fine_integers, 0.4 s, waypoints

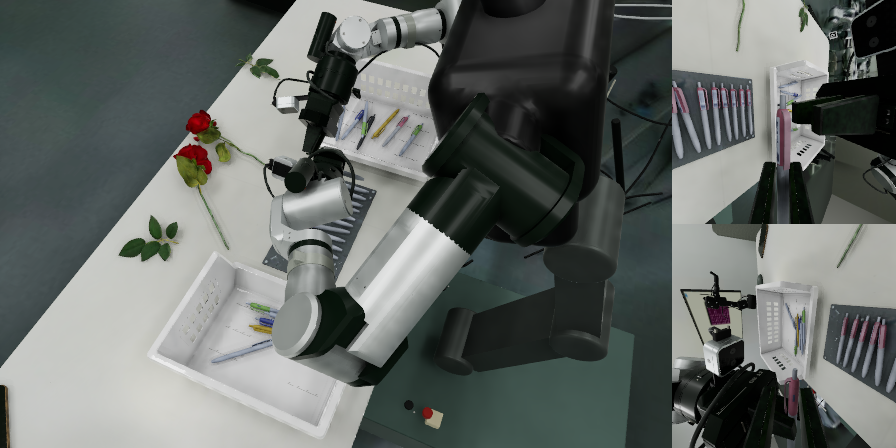R 325 -17 248, 2 85 -52, -2 -52 -85, 19. L 272 9 232, 17 -80 -58, -2 -59 81, 10. Camera 38 609 1007, 19 -52 -84, -94 -35 0
32512,-1716,24772,-21175,370,-133,1860,27179,911,23215,21944,744,1990,958

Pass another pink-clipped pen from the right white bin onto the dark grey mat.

31519,-7109,18422,-22896,4835,1461,1719,27165,924,23192,21950,746,1986,0
